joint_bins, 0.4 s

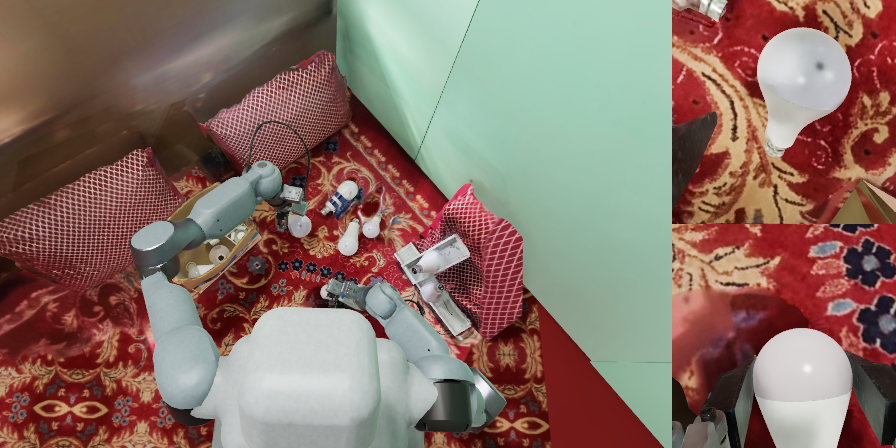R joints -70 64 -10 89 -12 -22 -33, 269 0 27, 19 55 -81, 95 -32 0, 54. L joints 5 -61 57 -63 0 16 60, 501 120 116, -4 -20 -98, -97 23 0, 101. Camera 53 -20 1524, 29 0 -96, 4 -100 1

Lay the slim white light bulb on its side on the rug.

128 127 128 133 128 124 126 106 128 128 128 128 128 128 128 255
